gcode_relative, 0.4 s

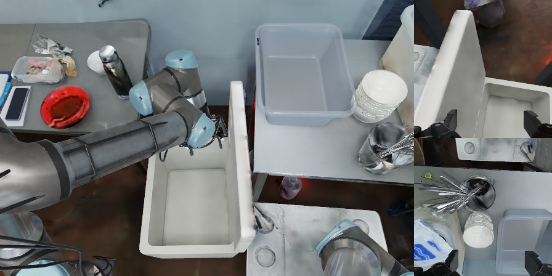R 371 -463 1218, 48 -2 -87, 2 100 -1, 88. L 403 53 882, -40 -18 -90, -23 97 -10, 87. Camera 6 -1 1728, 46 6 -89, 3 -100 -5

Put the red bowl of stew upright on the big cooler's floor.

T2 G91 G1 X37.4 Y109.6 Z-1.6 A-5.7 B6.6 C8.2 S87.6
